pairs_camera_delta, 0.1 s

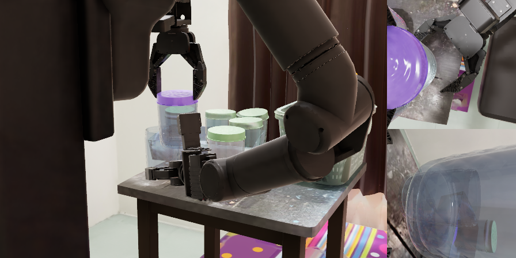R -46 98 1195, -30 4 95, 95 -7 30, 108. L -38 -66 1136, 0 97 23, -94 -7 32, 89. Camera 405, 0 -97 -23

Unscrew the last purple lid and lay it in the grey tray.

R: position x=+0 y=+0 z=+0 rotation rx=-0.1 ry=+0.0 rz=+0.0 grip=-1 | L: position x=-1 y=+26 z=+6 rotation rx=+0.0 ry=+5.5 rz=+1.7 grip=-19
